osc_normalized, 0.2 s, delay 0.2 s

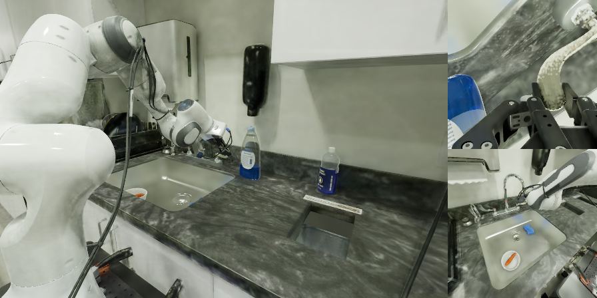R 758 113 95, 71 -9 -69, 53 72 45, 30. Camera -100 -441 395, 80 54 -27, 56 -83 0

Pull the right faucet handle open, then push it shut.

[0.059, -0.003, -0.002, -0.083, 0.007, 0.124, 1.00]
